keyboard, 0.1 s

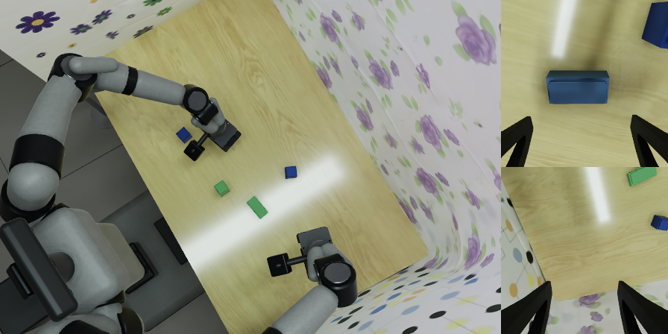R 139 1177 -51, -1 100 0, -26 0 96, 54. L -100 1441 276, 0 100 1, -76 -1 65, 81. Camera 1512, 0 99 12, 100 0 0

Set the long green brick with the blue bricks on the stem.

L> f4 s2 z2
